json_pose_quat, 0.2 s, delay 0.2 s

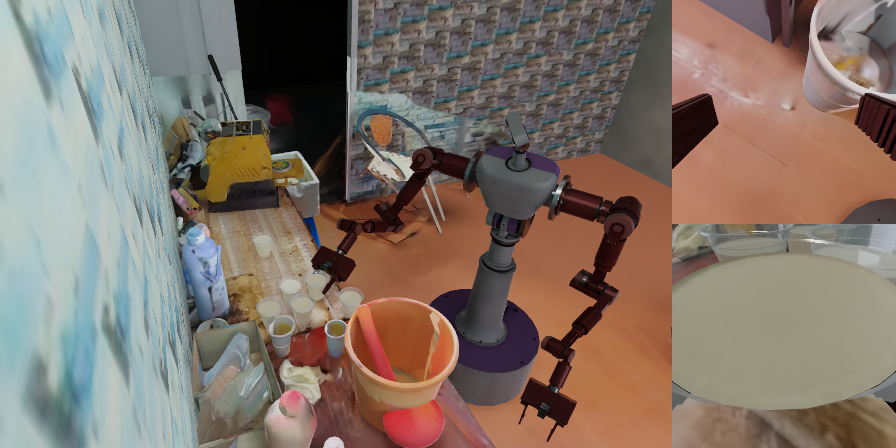R 707 -468 66, 90 2 -43, 1 -100 -1, 72. L 522 394 -263, 59 -1 -81, -1 -100 1, 92. Base. Head -55 40. Camera 1664 388 1240, -65 -51 -56, -62 78 0
{"right": {"position": [0.707, -0.468, 0.066], "rotation": [0.009, -0.846, -0.003, -0.534], "gripper": 0.072}, "left": {"position": [0.522, 0.394, -0.263], "rotation": [0.006, 0.952, -0.004, 0.307], "gripper": 0.092}, "base": [0.000, 0.000, 0.000], "head": [-0.964, 0.700]}

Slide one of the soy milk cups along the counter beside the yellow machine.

{"right": {"position": [0.670, -0.534, 0.066], "rotation": [-0.004, -0.844, 0.016, -0.537], "gripper": 0.069}, "base": [0.000, 0.000, 0.001]}
